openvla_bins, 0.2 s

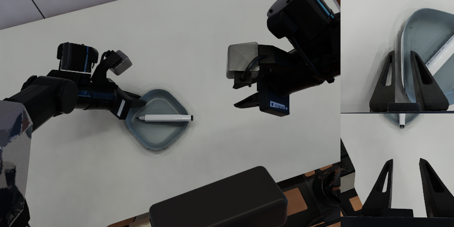R 126 -34 498, -49 24 84, 5 -95 30, 33. L -75 -32 672, 70 3 71, 60 51 -61, 21. Camera 650, 0 -31 -95

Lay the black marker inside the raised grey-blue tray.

128 128 128 128 128 128 89 126 126 124 128 128 128 59
